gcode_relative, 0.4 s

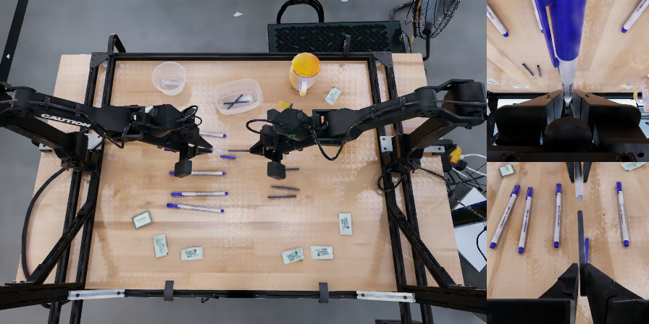R 4 -39 112, 1 77 -64, 100 -1 0, 5. L 6 86 114, -1 -76 -65, 100 -1 0, 8. Camera -309 -17 972, 31 1 -95, 1 -100 -1

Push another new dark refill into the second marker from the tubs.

T1 G91 G1 X0.0 Y7.7 Z2.0 A0.0 B0.0 C0.0 S0.0
T2 G91 G1 X0.0 Y0.0 Z0.0 A0.0 B0.0 C0.0 S0.0
